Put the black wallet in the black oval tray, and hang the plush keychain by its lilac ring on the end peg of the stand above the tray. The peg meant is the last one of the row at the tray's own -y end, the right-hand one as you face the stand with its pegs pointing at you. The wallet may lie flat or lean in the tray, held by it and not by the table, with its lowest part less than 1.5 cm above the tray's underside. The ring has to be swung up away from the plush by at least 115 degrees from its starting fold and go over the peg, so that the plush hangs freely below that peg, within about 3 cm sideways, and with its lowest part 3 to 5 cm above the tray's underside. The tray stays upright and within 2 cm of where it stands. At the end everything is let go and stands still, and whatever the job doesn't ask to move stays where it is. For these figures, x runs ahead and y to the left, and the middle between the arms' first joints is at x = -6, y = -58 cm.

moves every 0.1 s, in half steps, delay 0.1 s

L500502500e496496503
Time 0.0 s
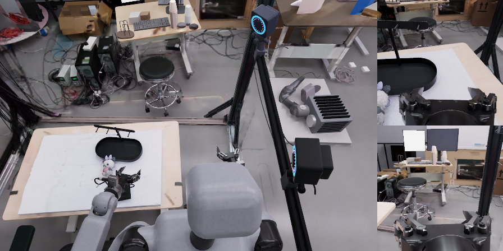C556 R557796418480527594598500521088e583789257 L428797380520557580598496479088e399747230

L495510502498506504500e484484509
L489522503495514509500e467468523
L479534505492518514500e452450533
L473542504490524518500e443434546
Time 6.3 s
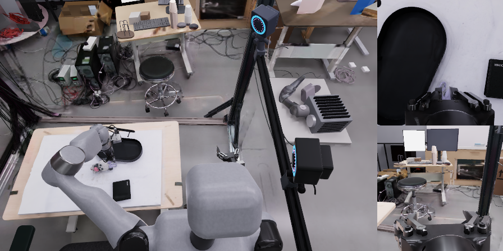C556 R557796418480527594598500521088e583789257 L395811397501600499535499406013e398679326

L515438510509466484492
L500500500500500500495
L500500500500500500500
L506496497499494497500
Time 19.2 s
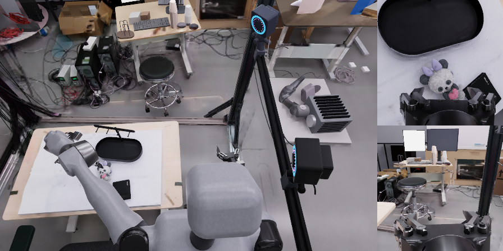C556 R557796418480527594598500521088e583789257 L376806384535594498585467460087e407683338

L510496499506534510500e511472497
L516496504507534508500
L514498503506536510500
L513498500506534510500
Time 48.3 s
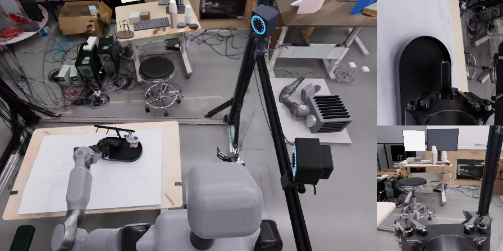C556 R557796418480527594598500521088e583789257 L385806422506574567508433574015e390754283

L500516509501498498514e531542515
L504512502499500497505e537548511
L504508497496500498516
L496510491493498501511
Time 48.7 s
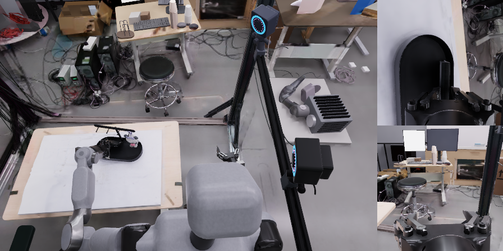C556 R557796418480527594598500521088e583789257 L386809423506574567508433574022e395761286

L498518487486500501521e524524522
L501526482481500501515e533532532
L503524490485498499519
L500526488484500500512
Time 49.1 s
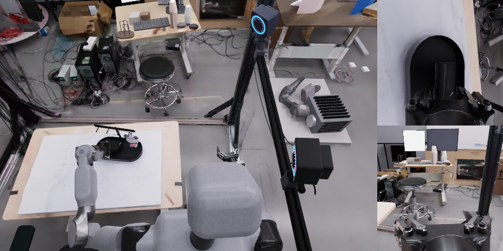C556 R557796418480527594598500521088e583789257 L385813420505580559508441580042e398764289

L499530486480500503509e522512535
L501528485480500503500e526516539
L506512485490500497500
L497500476
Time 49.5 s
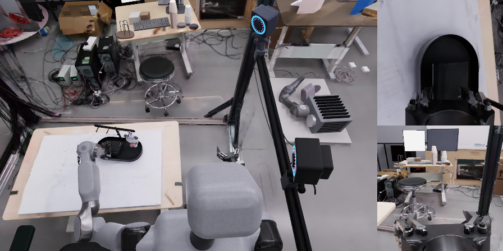C556 R557796418480527594598500521088e583789257 L385818416504588548509452587054e402766295

L496486475
L496472482
L498442478
L497424469
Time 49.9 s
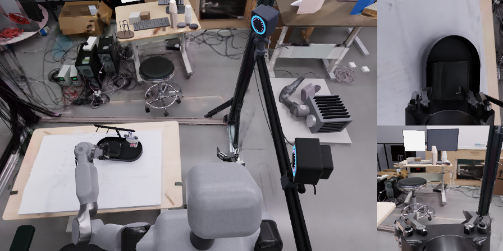C556 R557796418480527594598500521088e583789257 L385814412505588547508453588055e400765292

L493406459
L493402455
L495440472e464462469
L498480492e475472479
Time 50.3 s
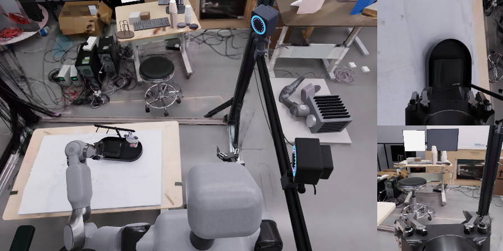C556 R557796418480527594598500521088e583789257 L384797405505588548508452587055e396761288

L499508493
L502506496
hold
hold
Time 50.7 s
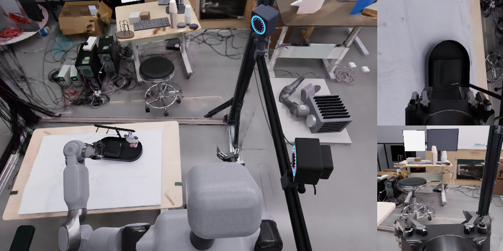C556 R557796418480527594598500521088e583789257 L383796404505588547508452588055e393758286

hold
hold
hold
hold
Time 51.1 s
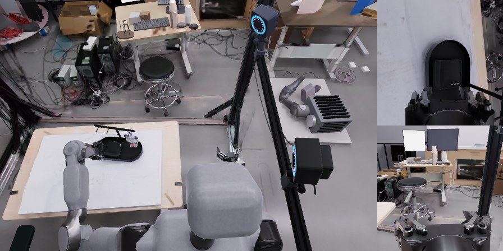C556 R557796418480527594598500521088e583789257 L383796404505588547508453588055e393758285

hold
hold
hold
hold
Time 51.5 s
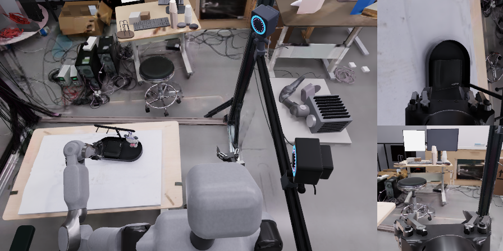C556 R557796418480527594598500521088e583789257 L383796404505588547508453588055e393758285

hold
hold
hold
hold
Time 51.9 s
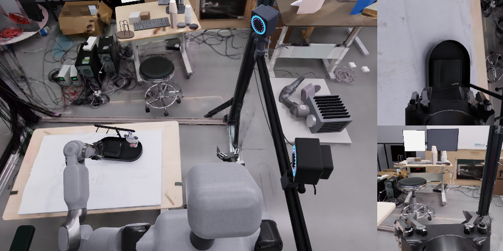C556 R557796418480527594598500521088e583789257 L383796404505588547508453588055e393758285

done
